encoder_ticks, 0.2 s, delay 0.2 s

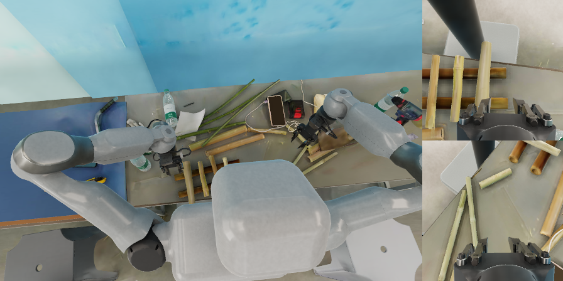R joints 88 22 -140 101 22 24 -70, 347 -370 157, -16 21 -96, 79 62 0, 39. L joints 108 54 -57 -124 -10 -23 48, 263 187 151, -25 -3 -97, -14 99 1, 42. Camera 26 40 1198, 34 -2 -94, -9 -100 -1
3048,2303,453,3195,2299,2323,1248,39,3281,2660,1394,636,1937,1787,2594,42

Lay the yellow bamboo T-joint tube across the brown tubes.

3048,2303,453,3195,2299,2323,1248,39,3249,2630,1420,610,1949,1778,2598,42
